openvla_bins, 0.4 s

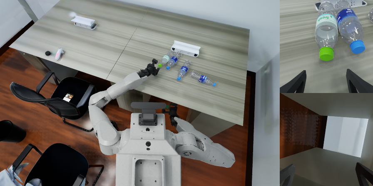R 311 114 1438, 3 -63 78, -1 -78 -63, 89. L 151 -235 1346, 57 -41 71, 78 55 -31, 60. Camera 1142, -2 -47 -88

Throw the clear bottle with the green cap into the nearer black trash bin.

128 128 128 128 128 128 253 132 125 133 128 128 128 173
